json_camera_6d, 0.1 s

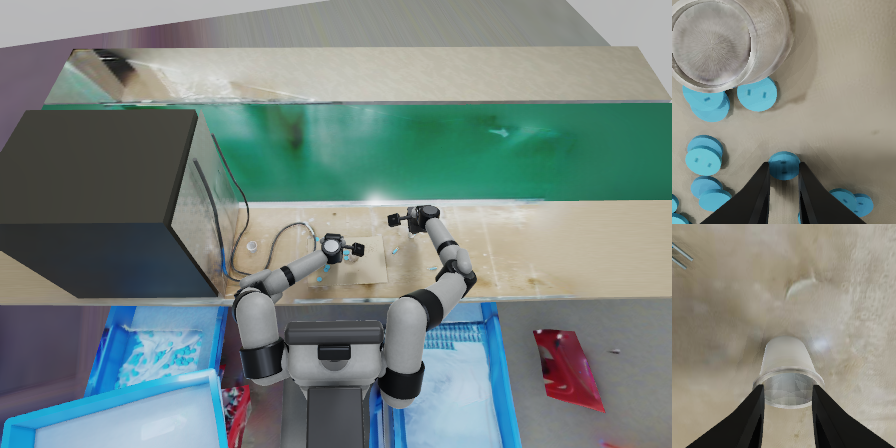R 298 19 1485, 2 43 90, -6 -90 43, 26. L -8 130 1464, 0 51 86, -9 86 -51, 15. Camera 1337, 0 -51 -86
{"right": {"position": [0.298, 0.019, 1.485], "rotation": [-0.998, 0.065, -0.010, -0.063, -0.902, 0.426], "gripper": 0.026}, "left": {"position": [-0.008, 0.130, 1.464], "rotation": [0.996, 0.075, -0.043, -0.086, 0.858, -0.507], "gripper": 0.015}}

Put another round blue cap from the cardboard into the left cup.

{"right": {"position": [0.286, 0.012, 1.468], "rotation": [-0.998, 0.065, -0.002, -0.060, -0.902, 0.427], "gripper": 0.026}, "left": {"position": [-0.012, 0.120, 1.443], "rotation": [0.996, 0.083, -0.028, -0.086, 0.855, -0.511], "gripper": 0.000}}
